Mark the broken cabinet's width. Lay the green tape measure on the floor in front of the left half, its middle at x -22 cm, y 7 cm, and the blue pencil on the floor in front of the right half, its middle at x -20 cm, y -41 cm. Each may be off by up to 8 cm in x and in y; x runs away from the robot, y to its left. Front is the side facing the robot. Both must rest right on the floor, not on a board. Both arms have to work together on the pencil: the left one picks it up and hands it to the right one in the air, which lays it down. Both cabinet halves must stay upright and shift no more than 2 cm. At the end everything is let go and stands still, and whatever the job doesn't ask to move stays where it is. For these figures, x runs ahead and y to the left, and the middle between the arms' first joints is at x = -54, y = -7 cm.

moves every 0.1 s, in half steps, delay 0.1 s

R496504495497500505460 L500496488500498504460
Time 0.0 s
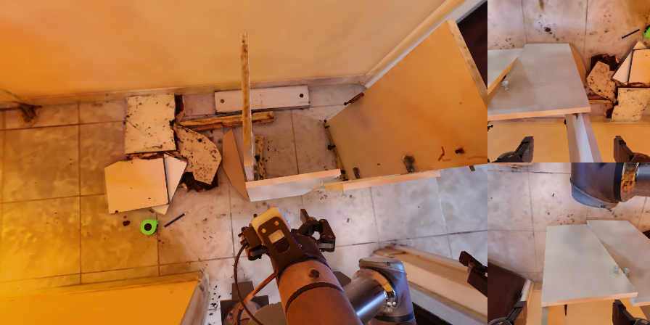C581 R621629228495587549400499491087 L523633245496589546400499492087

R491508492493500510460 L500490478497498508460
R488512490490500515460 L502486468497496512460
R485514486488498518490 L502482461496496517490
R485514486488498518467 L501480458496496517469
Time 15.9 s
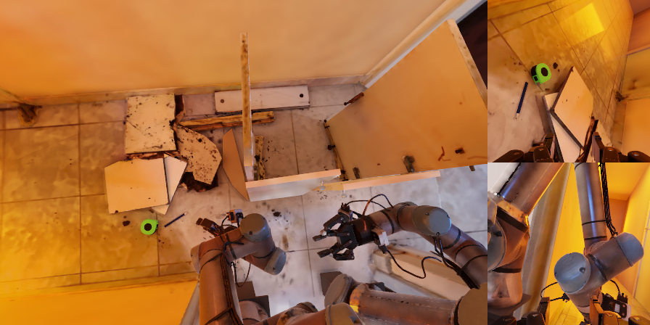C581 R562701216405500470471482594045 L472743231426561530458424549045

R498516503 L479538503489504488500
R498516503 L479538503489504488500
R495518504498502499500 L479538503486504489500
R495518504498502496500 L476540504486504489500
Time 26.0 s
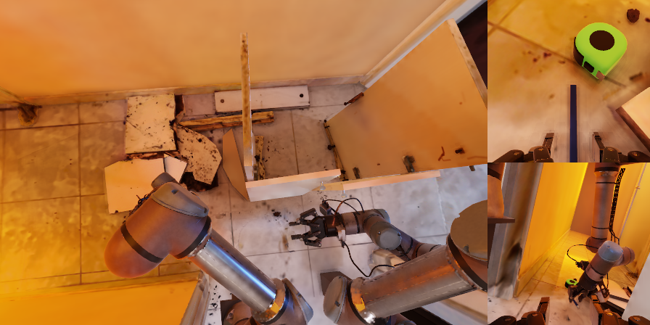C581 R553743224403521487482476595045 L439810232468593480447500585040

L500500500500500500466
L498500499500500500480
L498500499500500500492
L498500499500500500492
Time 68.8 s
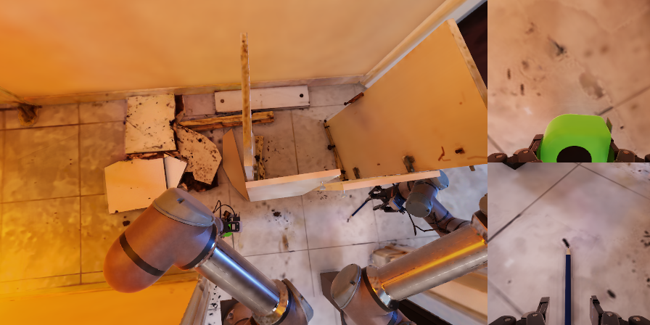C581 R657797245467590471434500575045 L495796221524596487547500588068

L548512503500482500490
L549514501500482500490
L549516501500480500490
L549516498500482500490
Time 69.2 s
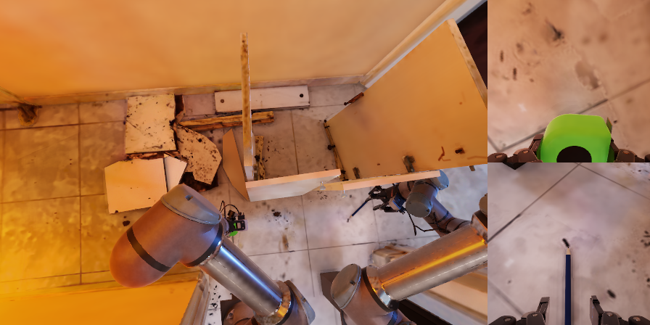C581 R657797245467590471434500575045 L501797221525596489540500591068

L546516499500482500490
L540514497500484500490
L532518499498488499490
L525522497498490499490
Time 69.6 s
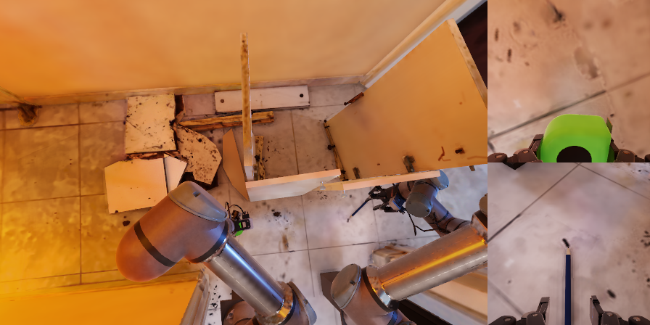C581 R657797246467590471434500575045 L506799222526596491533500594068

L520524499498494499490
L516526498
L512524500500496500490
L512524500
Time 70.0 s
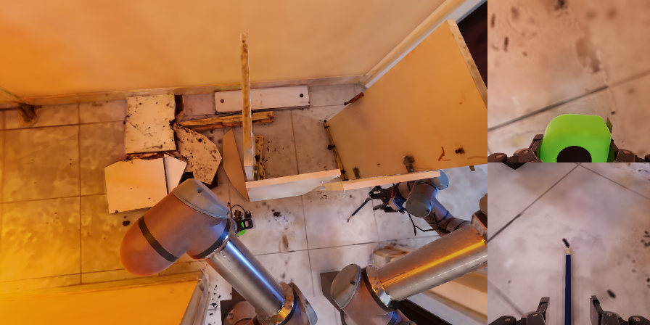C581 R657797246467590471434500575045 L509801221526596492530500595068

L510522499
L510520499500496500490
L507518500
L507516500
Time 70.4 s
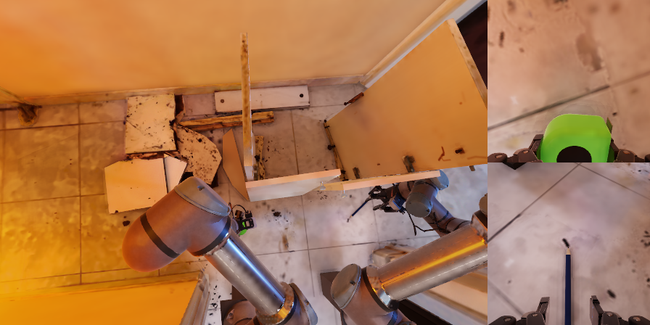C581 R657797246467590471434500575045 L510804221526596492529500596068

L507514500
L507514500
L506512499
L506512499500498500490
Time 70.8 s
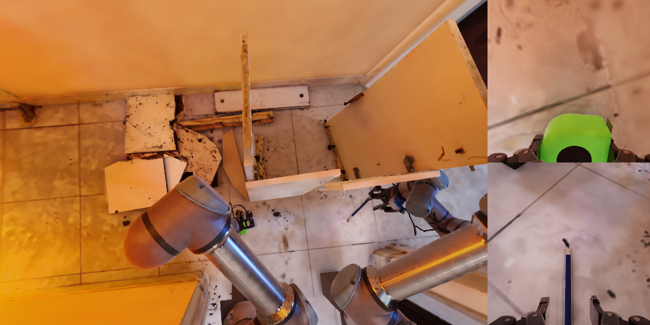C581 R657797246467590471434500575045 L510805222526596492528500596068

L506512499
L506510499
L506510499
L504510500
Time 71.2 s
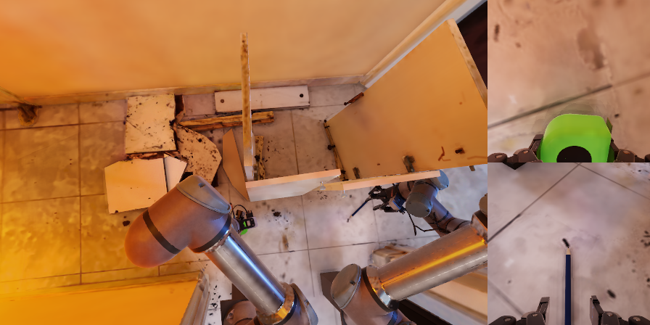C581 R657797246467590471434500575045 L511806222526596493528500596068

L504510500
L504510500500498500490
L504510498
L504510498
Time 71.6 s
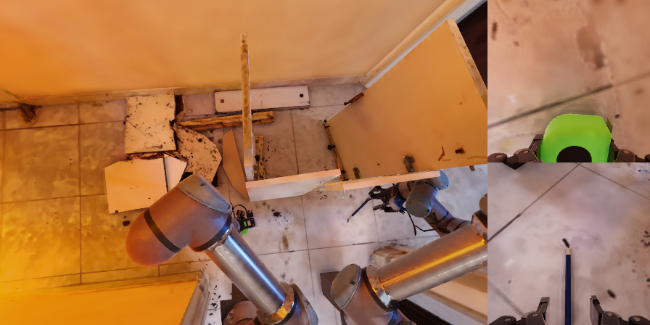C581 R657797246467590471434500575045 L511807222526596493527500596068

L504510498
L504508498
L503506499
L503504499
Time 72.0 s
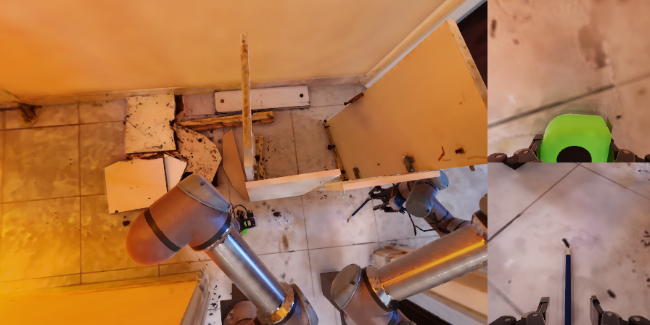C581 R657797246467590471434500575045 L512808222526596493526500596068

L503504499
hold
hold
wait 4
L499498502500498500520
